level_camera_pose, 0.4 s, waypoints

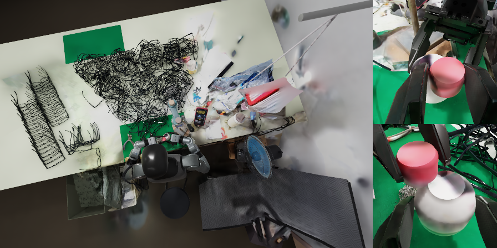R -138 1065 75, -93 33 18, 19 -1 98, 51. L -157 1027 58, 91 35 24, 24 3 -97, 30. Camera 1133, 0 99 16, 100 0 0
R465766269407533518519499598051 L461757265591535524524503403030

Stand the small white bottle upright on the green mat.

R465766269407533518519499598064 L461757265591535524524504403000
